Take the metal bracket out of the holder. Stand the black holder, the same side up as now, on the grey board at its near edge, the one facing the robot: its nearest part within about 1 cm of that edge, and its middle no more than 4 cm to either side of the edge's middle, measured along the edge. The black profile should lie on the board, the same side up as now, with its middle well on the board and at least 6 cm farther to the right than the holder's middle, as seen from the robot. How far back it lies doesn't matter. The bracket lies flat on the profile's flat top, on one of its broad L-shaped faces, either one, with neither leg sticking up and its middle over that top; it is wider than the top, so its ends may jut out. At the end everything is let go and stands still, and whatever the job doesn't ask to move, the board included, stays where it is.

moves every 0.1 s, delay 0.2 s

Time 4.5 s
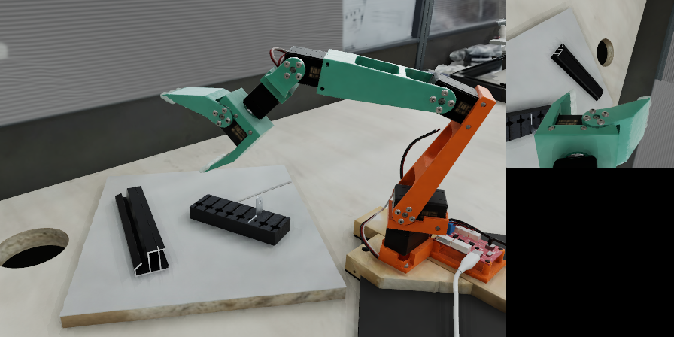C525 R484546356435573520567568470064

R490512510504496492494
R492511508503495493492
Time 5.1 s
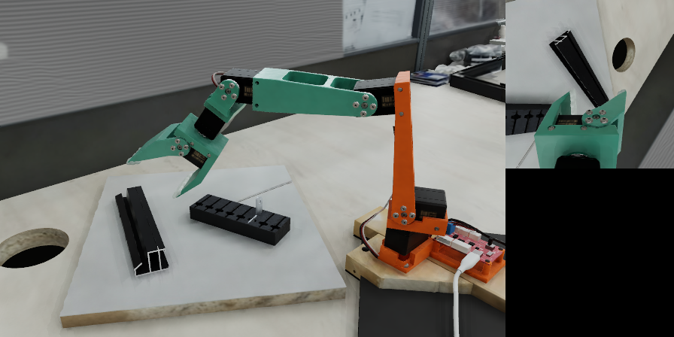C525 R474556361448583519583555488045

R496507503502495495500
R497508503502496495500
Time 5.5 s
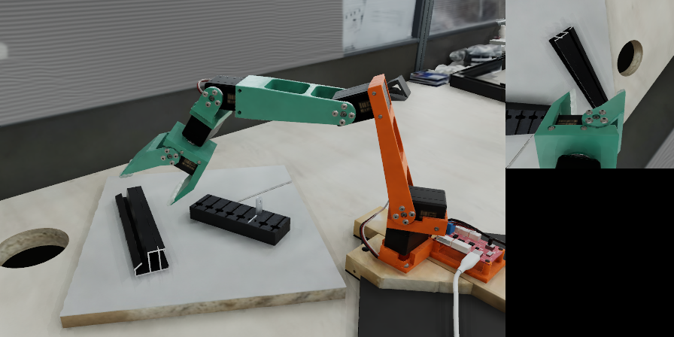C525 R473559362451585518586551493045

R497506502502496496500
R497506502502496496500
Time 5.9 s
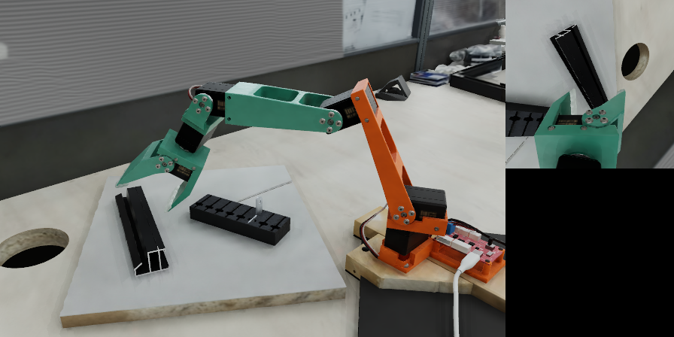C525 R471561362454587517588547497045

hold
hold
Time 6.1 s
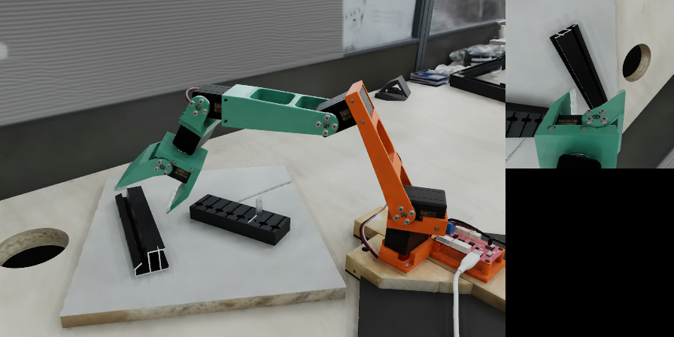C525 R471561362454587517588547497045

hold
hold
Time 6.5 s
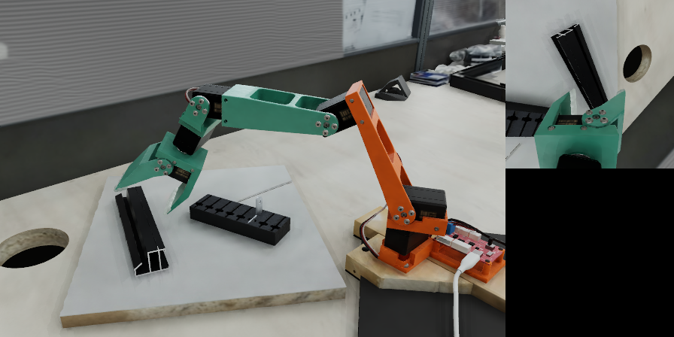C525 R471562362455588516589546498045

R497505500
R495510500
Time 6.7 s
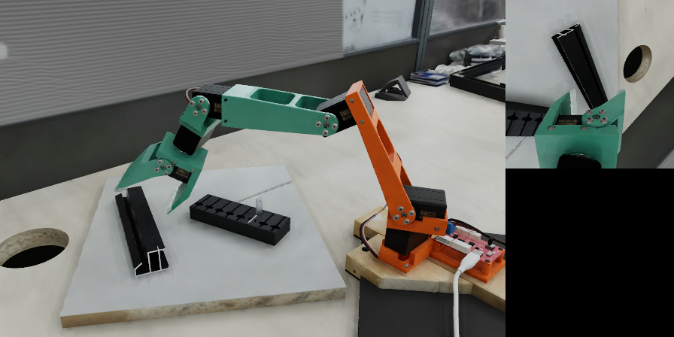C525 R471562362455588516589546499045

R494513501500499500500
R493511502
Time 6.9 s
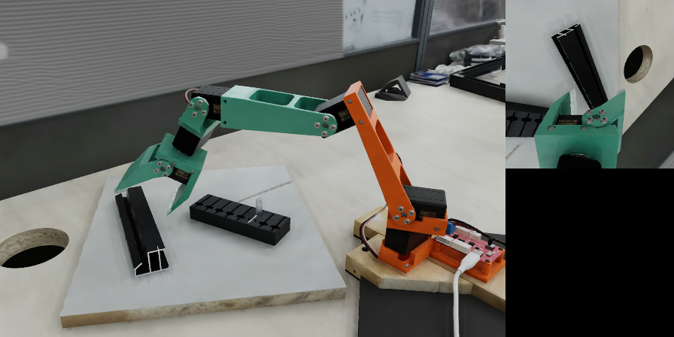C525 R471563362456588516589545499045

R495508501
R497505500
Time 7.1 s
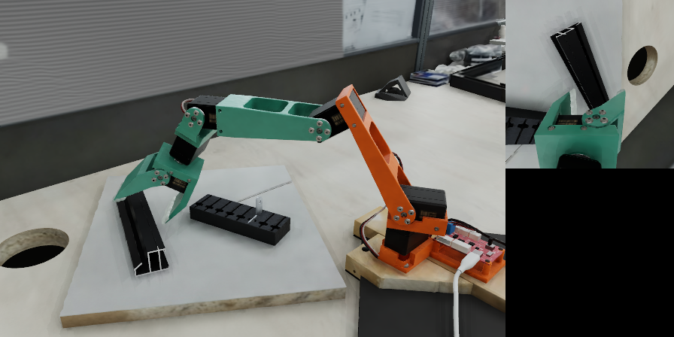C525 R470565363456588516589545499045

R495502499500499500495
R494501499500499500495
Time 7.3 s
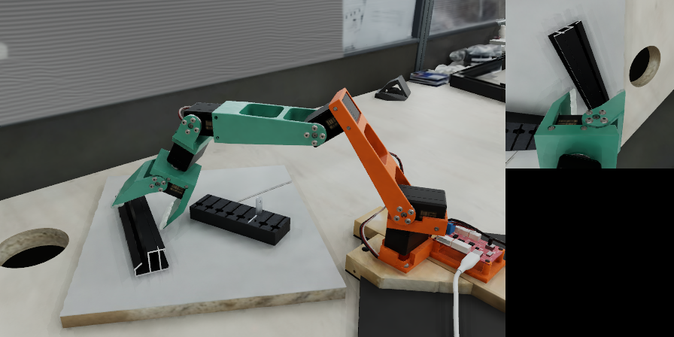C525 R469567363456588516589545499045

R494501499500499500493
R494501498
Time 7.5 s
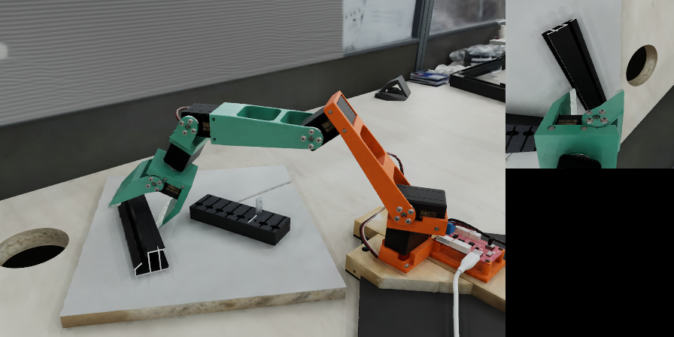C525 R468567363454587517589546499042

R496501498500499500460
R498501498500499500462
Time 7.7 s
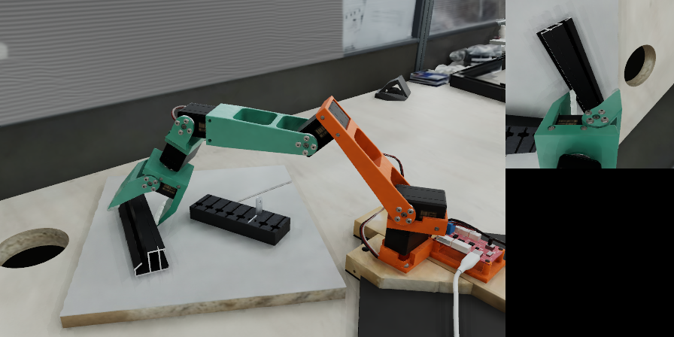C525 R467567363455588516589546500038

R499501498500499500474
R502505499499500498484
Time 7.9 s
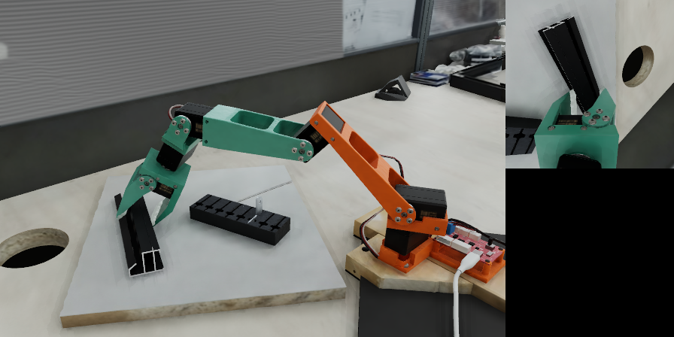C525 R465565363451586517587549501017

R502505499499500498484
R502505499499500497484
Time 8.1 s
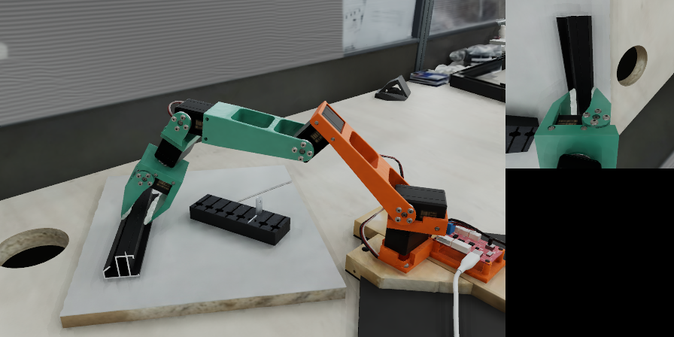C525 R465565363451586517587549501017

R501493499500500500490
R500481500501500503490
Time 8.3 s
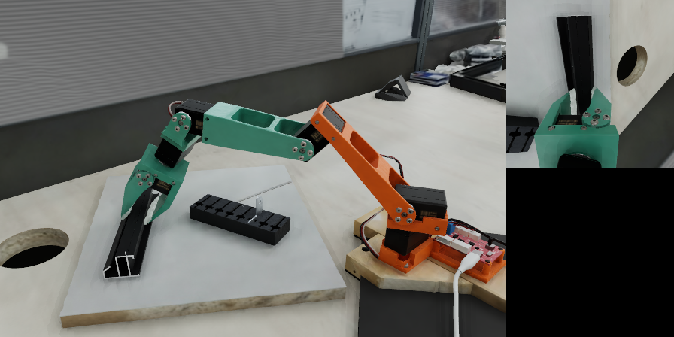C525 R465565363451586517587549501017

R499484500501500504490
R497489501501500505490
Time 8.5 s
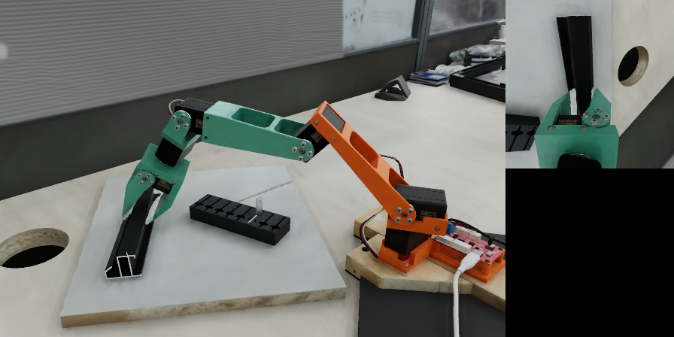C525 R466565363454587516588547501017

R498494501501500503490
R499494500501500503490
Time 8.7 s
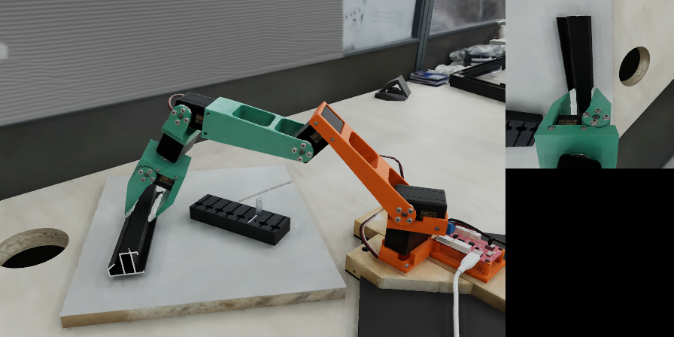C525 R467564363455588516589546501017

R498494500501500503490
R498492501501500504490
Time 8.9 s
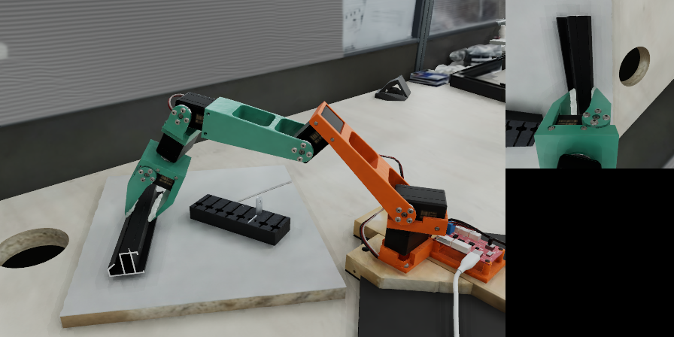C525 R467564363455588516589545501017

R498493501501500503490
R498496500
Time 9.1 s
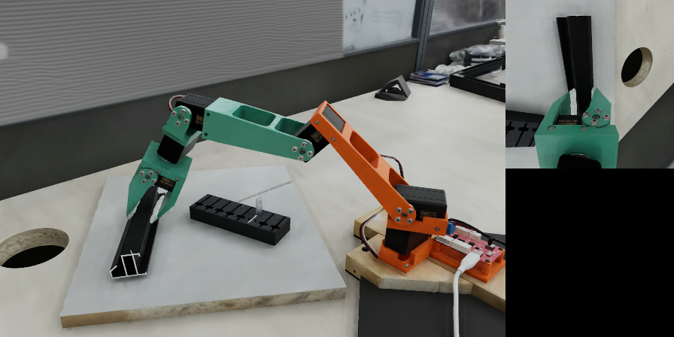C525 R467564363455588516589546501017

R499498500
hold
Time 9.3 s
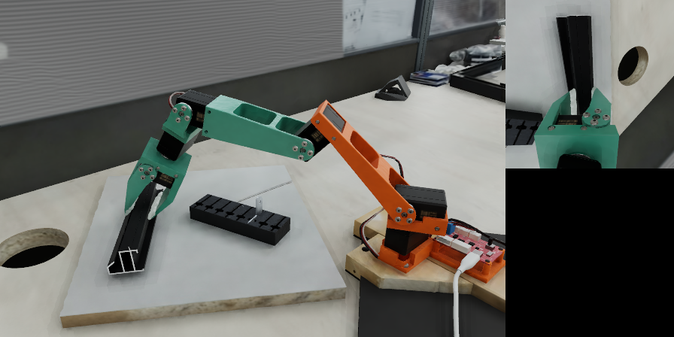C525 R466563363453587516588547501017

hold
hold
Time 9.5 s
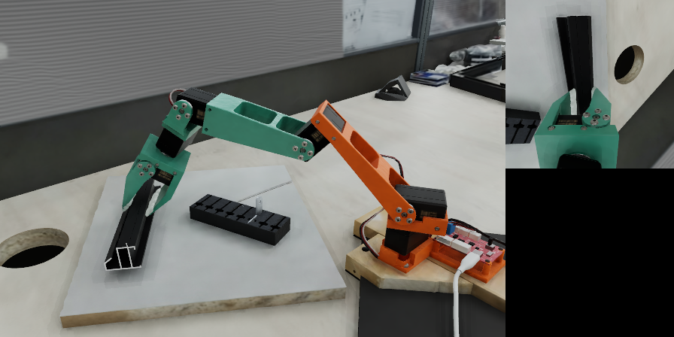C525 R466562363452586517587549501017

R506500514499507500490
R511498529499513500490
R509498523499511501490
R509497523499512502490
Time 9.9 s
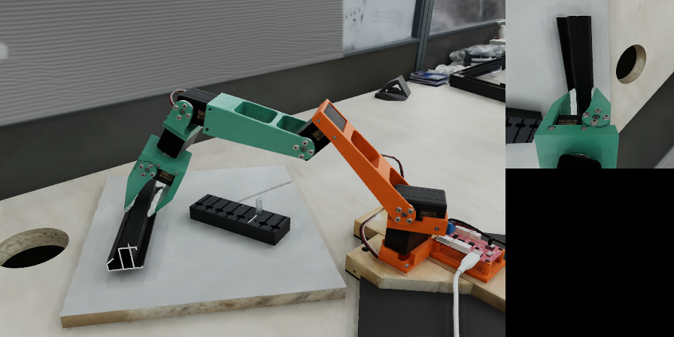C525 R468563367455587519588547496017

R514497528499515501490
R512497523499513501490
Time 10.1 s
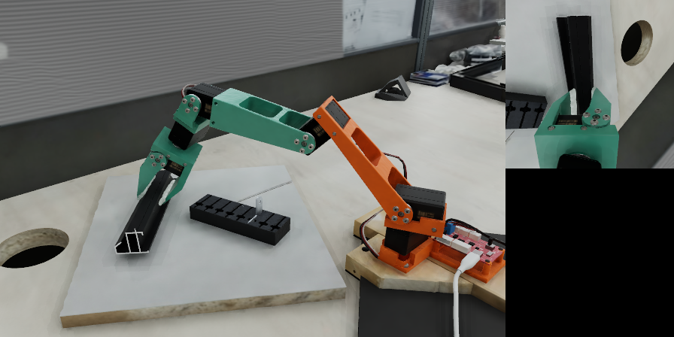C525 R469563370455587521588547492017

R513497522499513502490
R517497528500516504490
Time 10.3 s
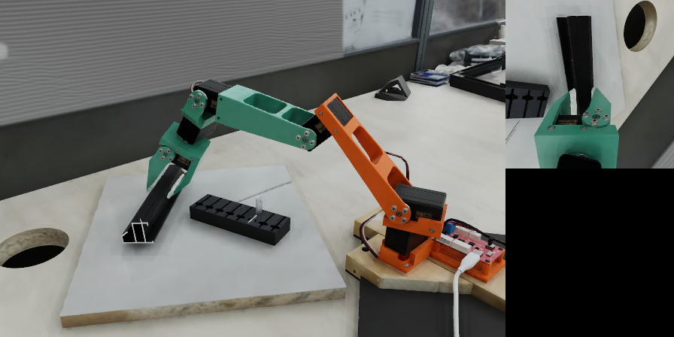C525 R472562375457587525587547484017

R514496522500513504490
R514497518500512503490
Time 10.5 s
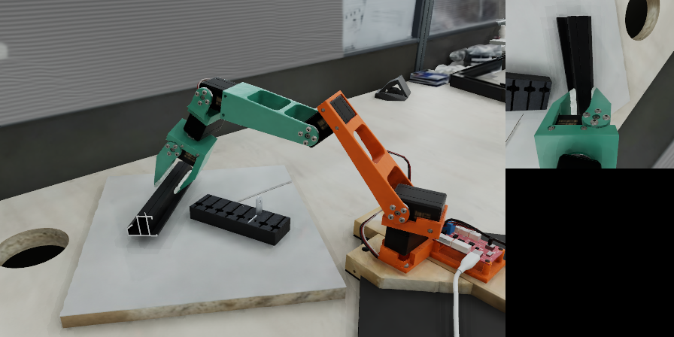C525 R475562381459586529584549475017

R516497521500514504490
R517497521500514503490
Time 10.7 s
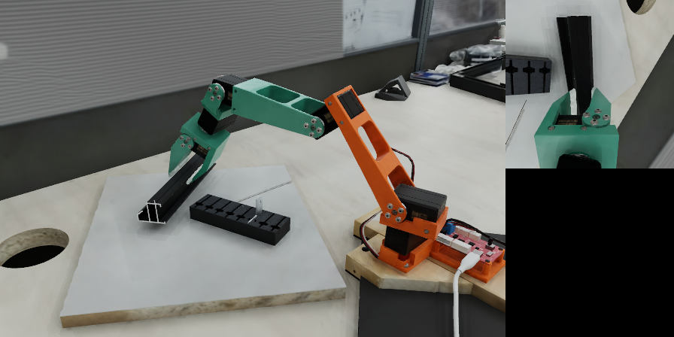C525 R477562383460586531582549471017

R514499516500511503490
R512501513500510503490
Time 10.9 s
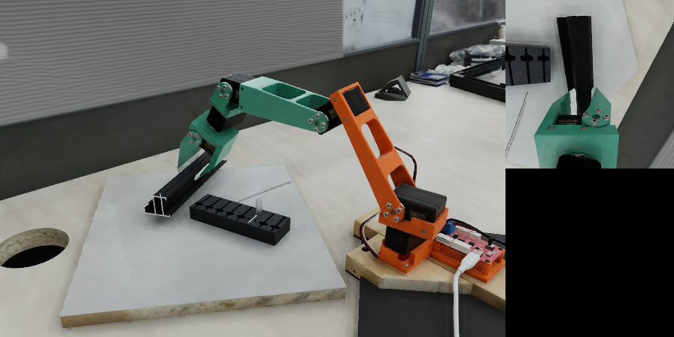C525 R480562387461585535579550465017

R510502511500508502490
R508501509500507502490
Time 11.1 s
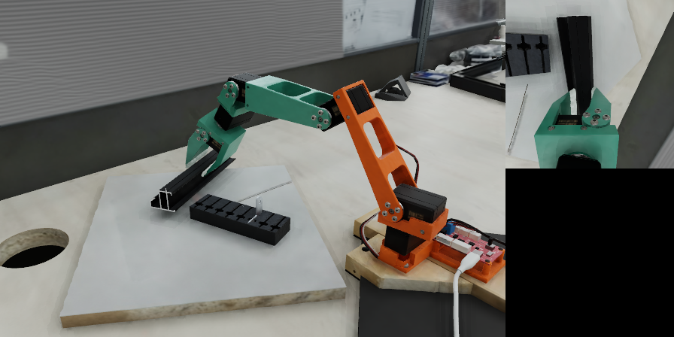C525 R482562390462585537576551460017

R507500508501506503490
R505499506501505503490
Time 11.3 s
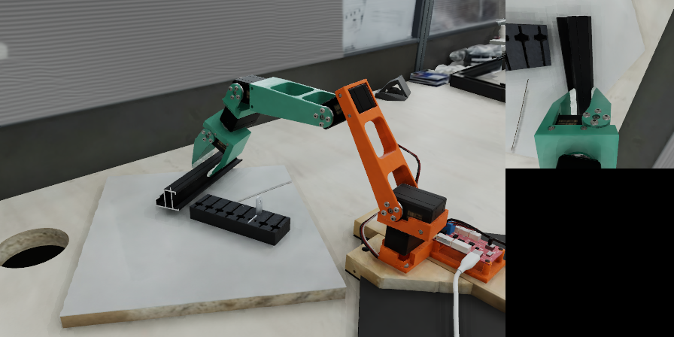C525 R484563392464585538574551457017

R504501503500504501490
R503503503500503501490
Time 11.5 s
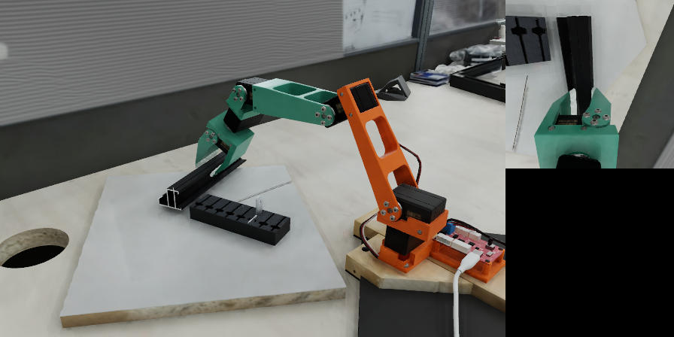C525 R485564393463584540573552456017

R502505503500503502490
R502505503500503502490
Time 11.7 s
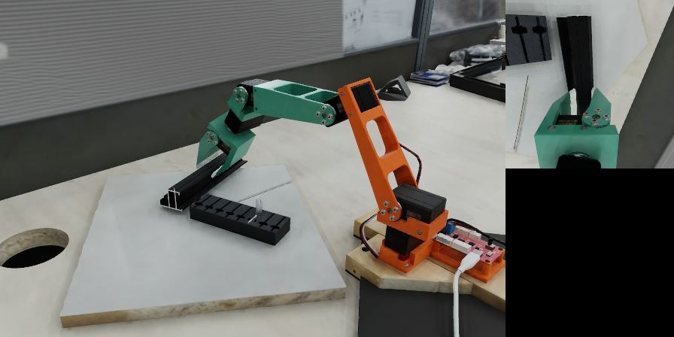C525 R485564393464584540573552456017

R503502502499503501490
R503500502499503501490
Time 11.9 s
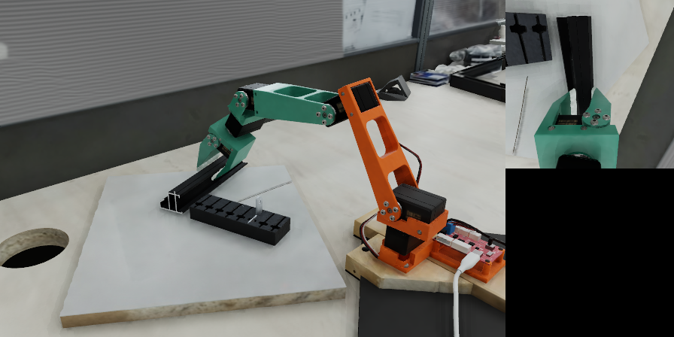C525 R485565393463583541572554457017

R502501501499503500490
R502501501499503500490
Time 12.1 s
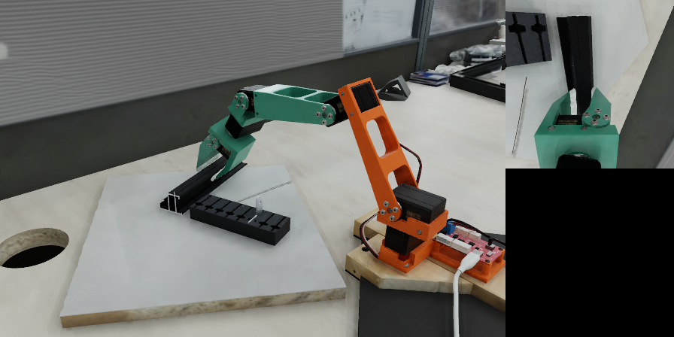C525 R485565393463583541572554457017

R503501502499503500490
R503500502499503501490
R502500501
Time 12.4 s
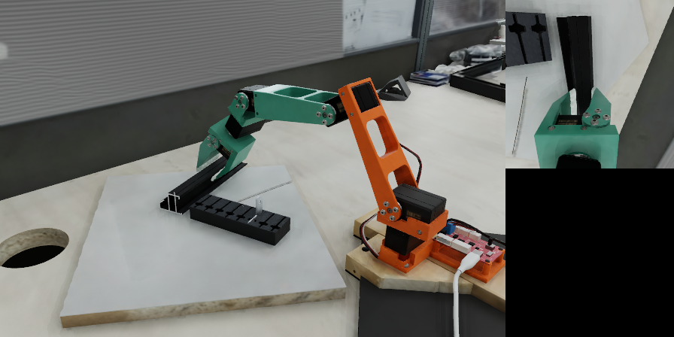C525 R485565393463583541572554456017

hold
hold
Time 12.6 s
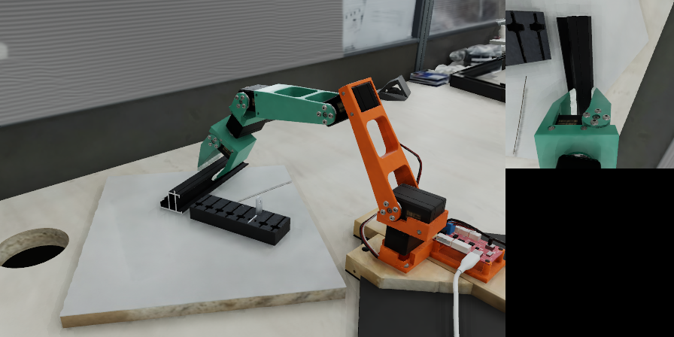C525 R485565393463583541571554455017

hold
R501501501500500500514
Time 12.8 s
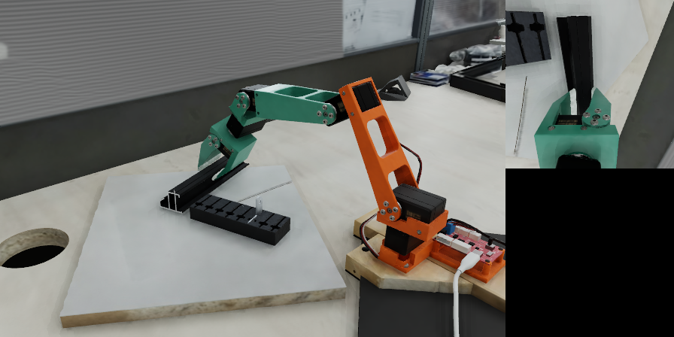C525 R486565393463583541571554455017

R500500501500500500512
R500500500500500500511
hold
